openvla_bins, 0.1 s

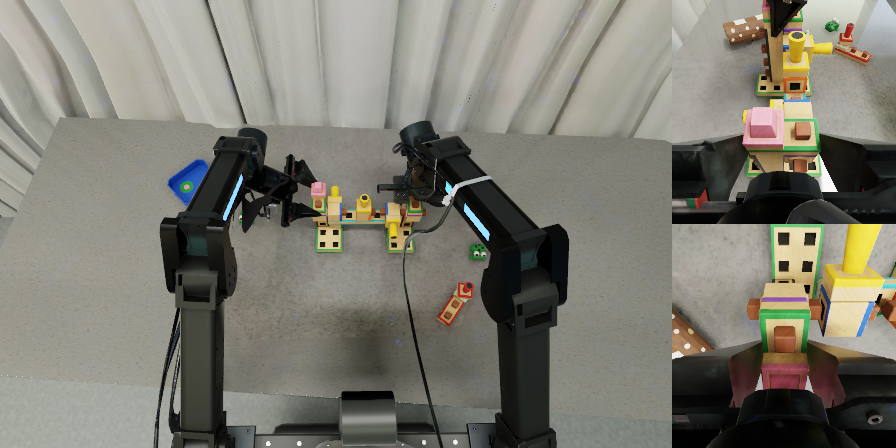R 172 -58 903, 1 20 98, -100 0 1, 31. L -41 -51 896, 77 29 56, -2 90 -43, 63. Camera 936, -2 -43 -90

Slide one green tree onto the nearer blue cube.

128 128 128 128 128 128 0 128 128 128 128 128 128 69
